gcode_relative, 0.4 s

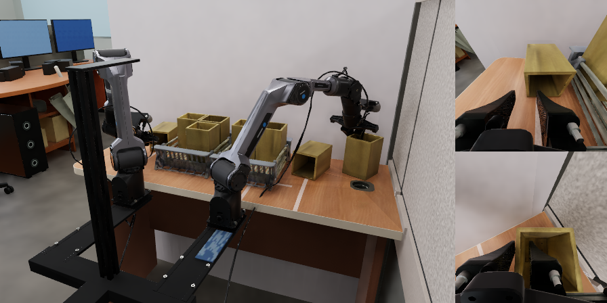R 473 -452 117, 43 -22 -88, -45 -89 1, 25. L 312 317 60, 87 10 -48, 11 -99 0, 38. Camera -770 -462 515, 87 35 -36, 37 -93 0

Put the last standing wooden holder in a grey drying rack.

T1 G91 G1 X-0.9 Y-1.6 Z0.3 A0.3 B0.0 C0.1 S0.0
T2 G91 G1 X0.0 Y0.0 Z0.0 A0.0 B0.0 C0.0 S38.0
